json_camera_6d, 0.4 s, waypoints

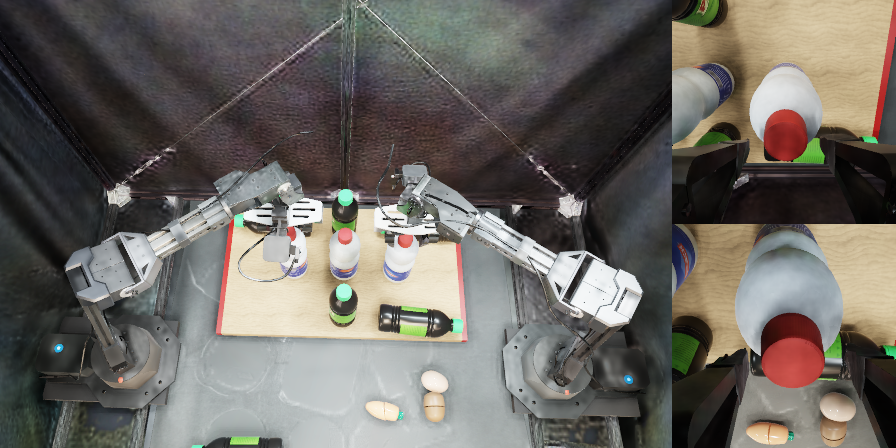R 146 38 1098, 0 42 91, 100 2 -1, 50. L -97 11 1103, 1 42 91, -100 -3 3, 50. Camera 1238, 0 -42 -91
{"right": {"position": [0.146, 0.038, 1.098], "rotation": [0.022, -0.906, 0.423, 1.000, 0.022, -0.005], "gripper": 0.050}, "left": {"position": [-0.097, 0.011, 1.103], "rotation": [-0.038, 0.906, -0.422, -0.999, -0.029, 0.026], "gripper": 0.050}}

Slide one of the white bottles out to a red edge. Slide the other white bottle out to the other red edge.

{"right": {"position": [0.147, 0.036, 1.098], "rotation": [0.029, -0.906, 0.422, 1.000, 0.028, -0.009], "gripper": 0.050}, "left": {"position": [-0.095, 0.012, 1.107], "rotation": [-0.036, 0.904, -0.425, -0.999, -0.031, 0.018], "gripper": 0.050}}
